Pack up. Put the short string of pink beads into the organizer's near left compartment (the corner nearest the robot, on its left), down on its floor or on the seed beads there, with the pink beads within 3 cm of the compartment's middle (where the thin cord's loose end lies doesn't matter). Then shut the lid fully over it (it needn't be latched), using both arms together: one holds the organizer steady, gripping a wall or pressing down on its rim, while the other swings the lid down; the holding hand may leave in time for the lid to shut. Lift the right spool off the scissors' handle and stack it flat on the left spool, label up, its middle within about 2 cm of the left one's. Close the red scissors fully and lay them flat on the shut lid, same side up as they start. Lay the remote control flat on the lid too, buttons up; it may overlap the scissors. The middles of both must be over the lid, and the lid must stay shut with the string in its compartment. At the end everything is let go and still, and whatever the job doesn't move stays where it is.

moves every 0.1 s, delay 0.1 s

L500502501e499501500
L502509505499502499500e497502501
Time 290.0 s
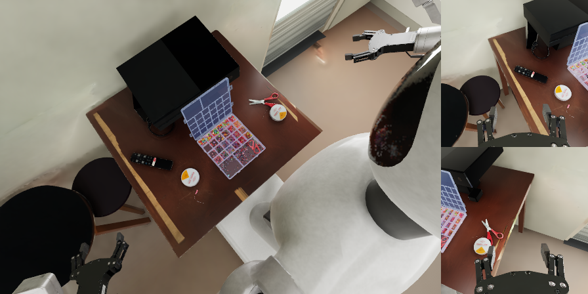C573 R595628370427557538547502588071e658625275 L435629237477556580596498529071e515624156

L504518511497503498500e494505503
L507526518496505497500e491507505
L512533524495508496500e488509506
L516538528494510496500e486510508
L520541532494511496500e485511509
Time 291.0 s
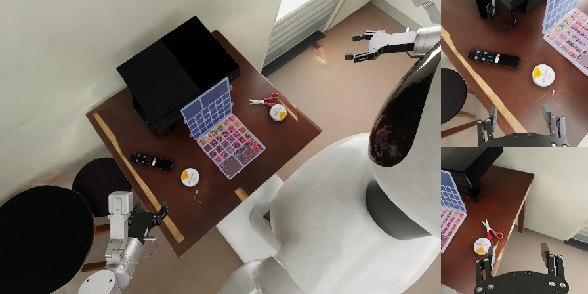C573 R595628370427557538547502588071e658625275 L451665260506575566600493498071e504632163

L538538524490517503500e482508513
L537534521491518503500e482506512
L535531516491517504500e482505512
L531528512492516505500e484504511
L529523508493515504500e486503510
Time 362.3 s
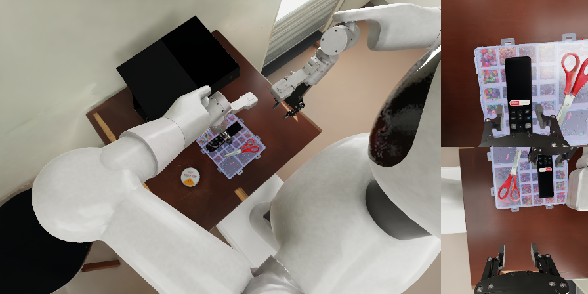C573 R550661334470592476438500578041e647581343 L503689321513598511565500424050e457577259

L489467487505499494500
L483458481507499492500
L478454476508499491500
L477458476508499491500
L480463479508498492500
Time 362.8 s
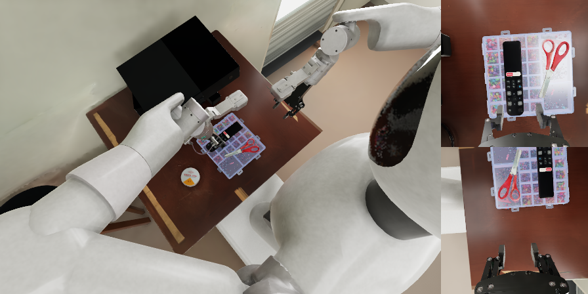C573 R550661334470592476438500578041e647581343 L496671312525594521565499424050e449568239

L486474485505498495500
L491483491503499497500
L497492496
L498497499
hold
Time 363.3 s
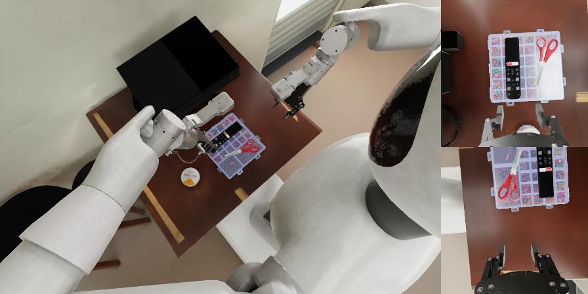C573 R550661334470592476438500578041e647581343 L491661307531591528566500425050e446565223

hold
hold
hold
hold
hold
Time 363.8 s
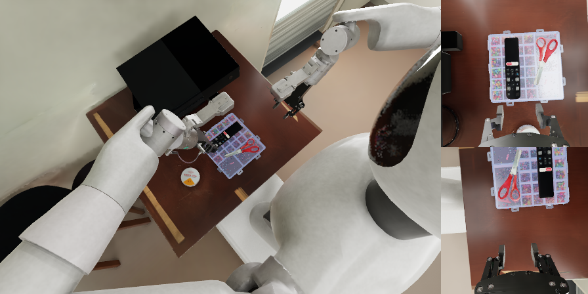C573 R550661334470592476438500578041e647581343 L491661307532591528566500425050e446565223

hold
hold
hold
hold
hold
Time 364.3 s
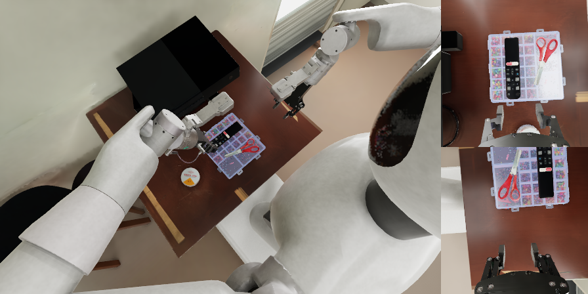C573 R550661334470592476438500578041e647581343 L491661307532591528566500425050e446565222

hold
hold
hold
hold
hold
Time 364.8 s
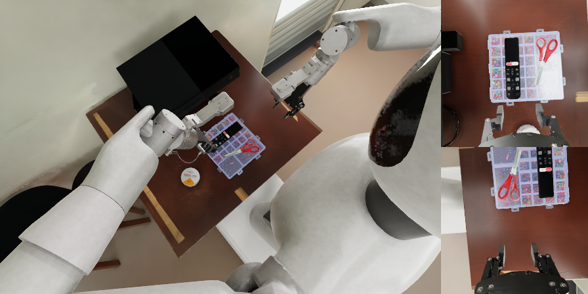C573 R550661334470592476438500578041e647581343 L491661307532591528566500425050e446565222

done
